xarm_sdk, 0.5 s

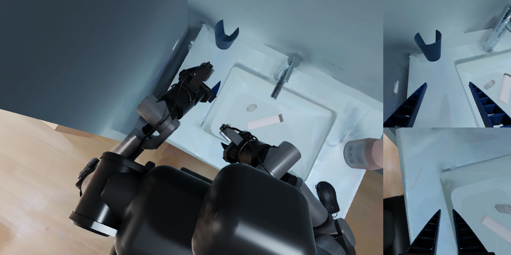R 233 3 156, 9 49 -87, 96 -27 -5, 23. L 408 156 226, 81 -23 -54, -28 -96 0, 80. Camera 119 89 1173, 11 5 -99, 42 -91 0
right.set_servo_cartesian([232.7, 3.4, 156.3, -176.8, -29.5, 72.9])
right.set_gripper_position(189)
left.set_servo_cartesian([407.6, 155.8, 225.7, -180.0, -57.1, -16.1])
left.set_gripper_position(669)

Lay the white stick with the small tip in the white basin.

right.set_servo_cartesian([173.1, 83.6, 156.4, -175.1, -25.6, 68.6])
right.set_gripper_position(200)
left.set_servo_cartesian([432.8, 193.0, 254.3, -180.1, -58.1, -10.4])
left.set_gripper_position(672)
